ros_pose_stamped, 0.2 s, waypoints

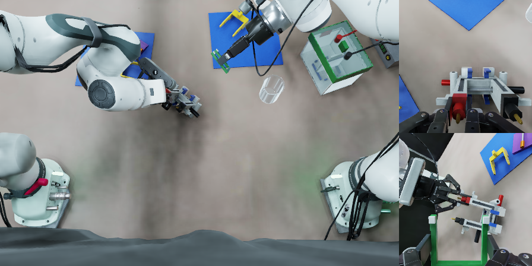R 340 -71 234, -42 75 -51, 60 -19 -78, 77. L 272 111 126, 37 -34 -86, -67 -74 0, 21. Camera -172 1 1146, 29 0 -96, 1 -100 1
right_pose: {position: {x: 0.3403, y: -0.0709, z: 0.2341}, orientation: {x: -0.771, y: -0.398, z: 0.018, w: 0.496}}
right_gripper: {position: 0.0771}
left_pose: {position: {x: 0.2724, y: 0.1108, z: 0.1262}, orientation: {x: 0.901, y: -0.347, z: 0.242, w: 0.094}}
left_gripper: {position: 0.0209}

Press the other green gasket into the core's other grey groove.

right_pose: {position: {x: 0.3381, y: -0.0461, z: 0.2201}, orientation: {x: -0.727, y: -0.464, z: -0.006, w: 0.506}}
right_gripper: {position: 0.0372}
left_pose: {position: {x: 0.2705, y: 0.1066, z: 0.1315}, orientation: {x: 0.876, y: -0.370, z: 0.285, w: 0.119}}
left_gripper: {position: 0.0001}
